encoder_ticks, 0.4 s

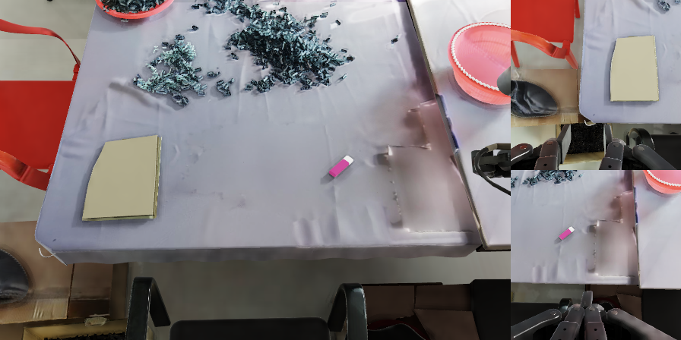R joints 7 -49 5 -163 1 139 9, 385 -309 338, 42 5 -91, 6 -100 -3, 0. L joints 3 -32 2 -160 -9 143 9, 413 437 267, 28 -8 -96, 6 -99 10, 40. Camera 19 13 871, 55 0 -83, 2 -100 2
2127,1494,2101,191,2057,3629,2153,0,2077,1687,2074,233,1946,3673,2155,40

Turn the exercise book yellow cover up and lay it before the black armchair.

2148,1619,2163,241,2080,3687,2224,0,2036,1867,2080,316,1890,3712,2165,40
